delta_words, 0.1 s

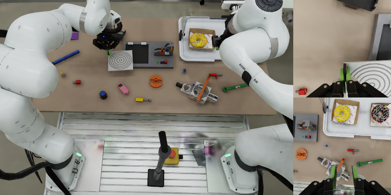R 302 760 572, -1 95 31, 100 0 6, 36. L -198 975 703, 0 100 -9, 100 1 7, 7. Camera 1051, 0 91 42, 100 0 0

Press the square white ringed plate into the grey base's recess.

R right 0 tipaway 0 open 1 L right 11 up 4 near 3 tipnear 1 ccw 9 tipleft 1 close 7
